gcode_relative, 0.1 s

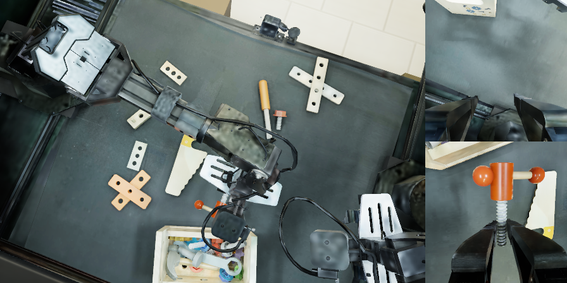R 118 40 117, 22 -13 -97, -3 -99 13, 9. L 132 266 208, 3 -8 -100, -93 -38 1, 47. Camera 153 18 779, -17 -7 -98, -35 94 0

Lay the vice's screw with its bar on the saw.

T1 G91 G1 X-6.4 Y-10.3 Z-6.0 A-0.9 B-0.2 C-2.2 S0.0
T2 G91 G1 X0.0 Y0.0 Z0.0 A0.0 B0.0 C0.0 S47.6
